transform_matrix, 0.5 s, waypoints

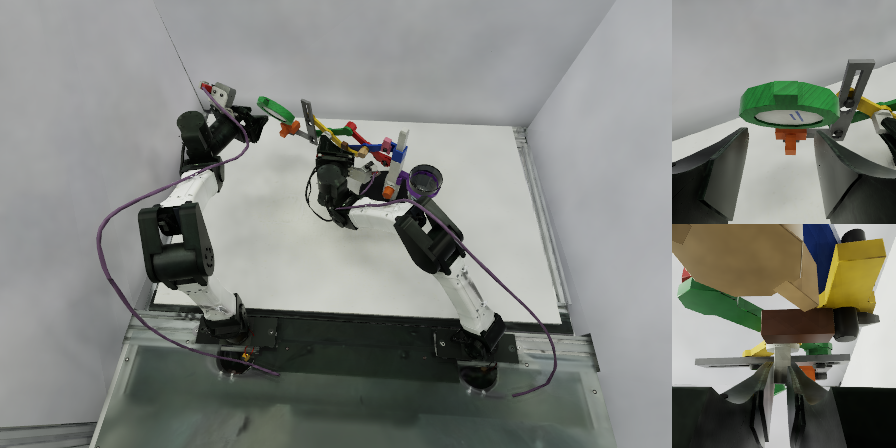R 495 109 186, 100 -7 1, 1 1 -100, 12. L 499 291 277, 88 -48 3, -48 -87 5, 54. Camera -159 42 930, 47 3 -88, 6 -100 0
right matrix: -0.069 0.012 0.998 0.495 -0.998 0.005 -0.069 0.109 -0.006 -1.000 0.012 0.186; gripper: 0.012
left matrix: -0.003 -0.482 0.876 0.499 0.061 -0.875 -0.481 0.291 0.998 0.052 0.032 0.277; gripper: 0.054

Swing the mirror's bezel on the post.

right matrix: -0.079 0.019 0.997 0.495 -0.997 0.009 -0.079 0.109 -0.010 -1.000 0.018 0.186; gripper: 0.000
left matrix: -0.024 -0.492 0.870 0.509 0.092 -0.868 -0.488 0.278 0.996 0.068 0.066 0.251
